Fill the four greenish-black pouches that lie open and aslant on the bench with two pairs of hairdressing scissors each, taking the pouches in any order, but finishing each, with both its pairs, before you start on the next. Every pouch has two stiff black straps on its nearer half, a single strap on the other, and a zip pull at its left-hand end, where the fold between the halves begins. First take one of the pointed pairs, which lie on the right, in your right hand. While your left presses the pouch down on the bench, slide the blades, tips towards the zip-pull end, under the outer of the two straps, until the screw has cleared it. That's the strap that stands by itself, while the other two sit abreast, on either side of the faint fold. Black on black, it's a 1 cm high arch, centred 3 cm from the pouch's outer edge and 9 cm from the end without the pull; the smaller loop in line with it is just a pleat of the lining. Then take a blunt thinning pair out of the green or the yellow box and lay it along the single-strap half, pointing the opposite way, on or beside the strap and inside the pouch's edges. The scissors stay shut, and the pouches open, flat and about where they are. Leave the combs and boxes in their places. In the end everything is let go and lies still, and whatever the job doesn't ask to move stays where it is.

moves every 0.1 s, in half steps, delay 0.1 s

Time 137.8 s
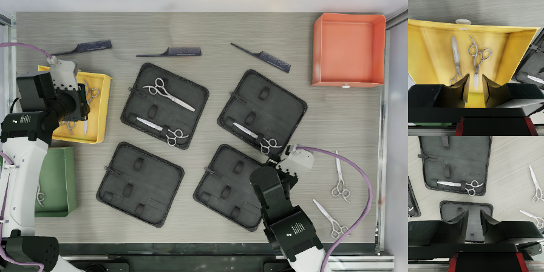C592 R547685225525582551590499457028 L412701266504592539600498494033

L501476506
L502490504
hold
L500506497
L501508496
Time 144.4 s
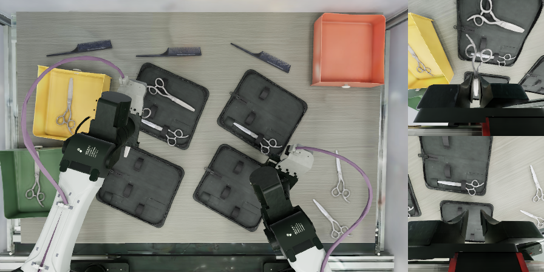C592 R547685225525583551590499457028 L459686248511594533596499472012

L655456461515510494490
L656462462515510494490
L643484473513506493490
L630514477512504494490
L595550486508500496490
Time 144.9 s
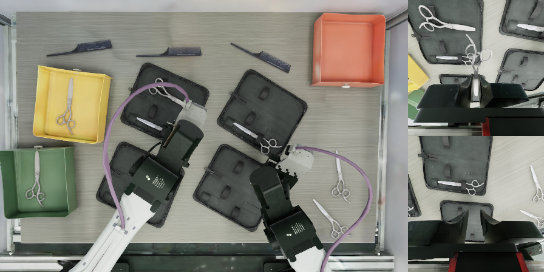C592 R547685225525583551590499457028 L489687236516593534592499461012

L572568498509496495490
L551568509509494495490
L537562514509494495490
L528530519512494494490
L522502520513496493490
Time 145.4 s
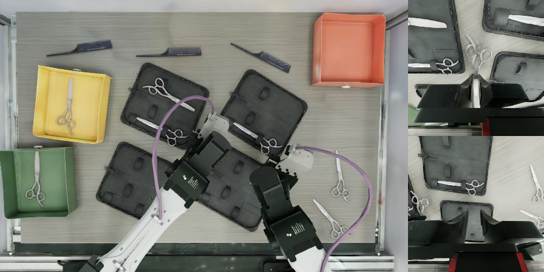C592 R547685225525583551590499457028 L498704233515593533592499461012

L517480521512496494490
L514474521511498493490
L509474517509498495490
L510474516509498495490
L509474515508498496490
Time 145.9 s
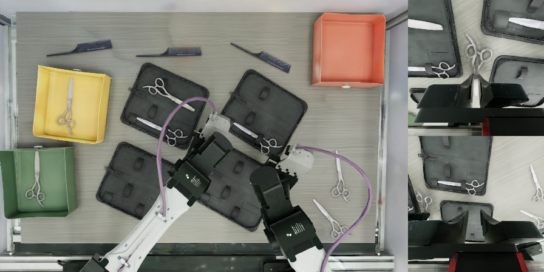C592 R547685225525583551590499457028 L499704234515592535593499462012

L507476511507500498490
L507478508505500497490
L507478508
L508480506
L506480505
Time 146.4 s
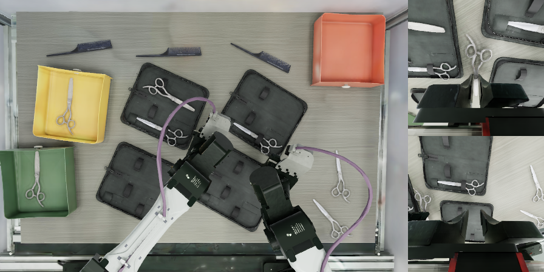C592 R547685225525583551590499457028 L500703235515592537593499463012

L505484504
L502490501
L500490500
L500492500
L500492500
L500494500
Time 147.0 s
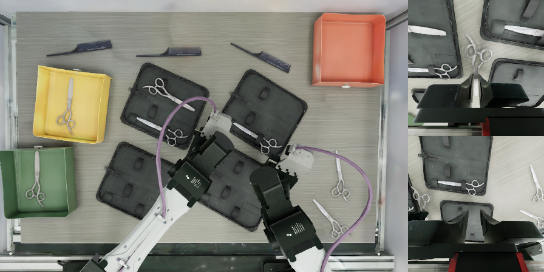C592 R547685225525583551590499457028 L500702236516591538593499463012

hold
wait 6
L498518496
L498534496
L499544494
L498552493
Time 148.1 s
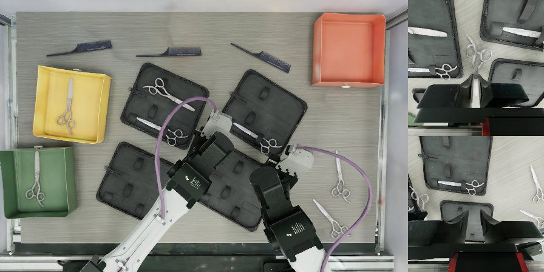C592 R547685225525583551590499457028 L501702236517590539593498463012

L496550492
L498546493
L498540493498500503508
L496538492
L493540489495500503500
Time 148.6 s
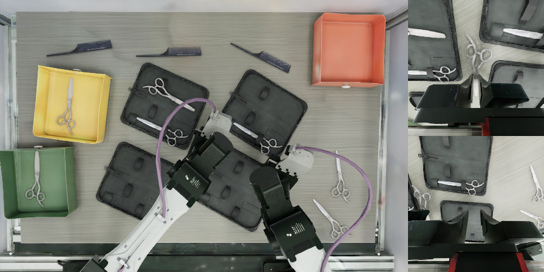C592 R547685225525583551590499457028 L501703237518590540593498463012

L493540489495500503500
L493540489495500503500
L493536489495500503514
L497526495495500503511
L500520497498500503508
